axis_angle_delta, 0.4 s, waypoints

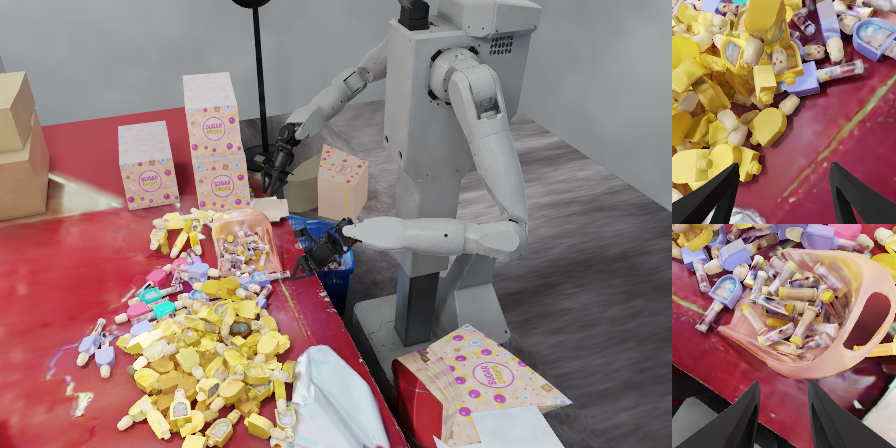R 524 -174 211, 51 39 -77, 51 -86 -10, 34. L 526 255 176, 64 -24 -73, -64 -68 -34, 61. Base. Camera 838 1605 1298, -25 -79 -56, -95 30 0

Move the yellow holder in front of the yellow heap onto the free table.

right position: 3.4 3.9 -2.0; rotation: -0.29 0.05 0.96 22.9; gripper: 3.4
left position: 4.8 0.5 -4.2; rotation: 0.60 0.37 -0.71 26.9; gripper: 6.3
base: 0.0 0.0 0.0
